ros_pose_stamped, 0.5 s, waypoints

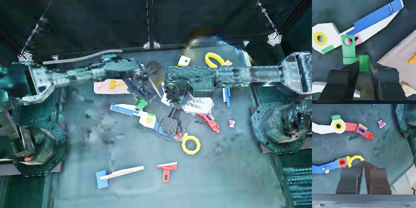R 38 -113 181, -14 -40 -91, -48 -77 42, 0. L 164 73 61, 0 2 -100, 74 67 1, 15. Camera -168 27 795, 37 -3 -93, -9 -100 -1
right_pose: {position: {x: 0.0383, y: -0.1133, z: 0.1811}, orientation: {x: 0.941, y: -0.259, z: -0.017, w: 0.216}}
right_gripper: {position: 0.0000}
left_pose: {position: {x: 0.1644, y: 0.0734, z: 0.0614}, orientation: {x: -0.406, y: -0.914, z: -0.008, w: 0.005}}
left_gripper: {position: 0.0154}

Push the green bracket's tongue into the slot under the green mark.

right_pose: {position: {x: 0.0558, y: -0.0050, z: 0.0864}, orientation: {x: 0.971, y: -0.048, z: 0.230, w: 0.050}}
left_pose: {position: {x: 0.1743, y: 0.0329, z: 0.0390}, orientation: {x: -0.175, y: -0.985, z: 0.001, w: -0.005}}
left_gripper: {position: 0.0000}
